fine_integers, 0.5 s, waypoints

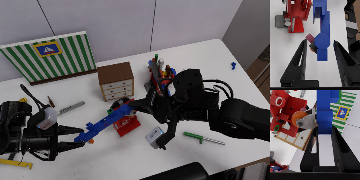R 275 -27 217, 48 75 -45, 21 40 89, 19. L 245 141 151, -5 -89 -45, -96 -9 28, 40. Camera 58 25 663, 51 -13 -85, -26 -97 0
27451,-2683,21676,6394,23538,14241,1880,24525,14130,15059,16802,-12915,7367,3983

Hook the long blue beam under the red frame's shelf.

27494,-2706,21671,6383,23537,14238,0,24408,13984,15145,16804,-12915,7373,0
